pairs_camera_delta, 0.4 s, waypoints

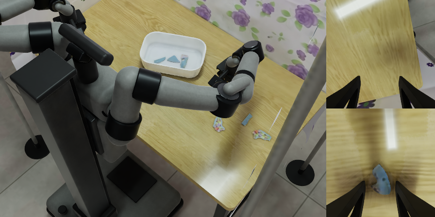R 253 -92 1552, 1 55 83, -68 -61 41, 39. L -332 -266 1507, 0 55 84, -88 39 -26, 50. Base. Camera 1260, 0 -55 -84

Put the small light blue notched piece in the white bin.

R: position x=-1 y=-1 z=+1 rotation rx=+0.5 ry=+0.0 rz=-0.6 grip=-16 | L: position x=+0 y=+0 z=+0 rotation rx=-0.5 ry=+0.3 rz=+0.0 grip=+1 | base forward=+0 left=+0 turn_left=-0.1
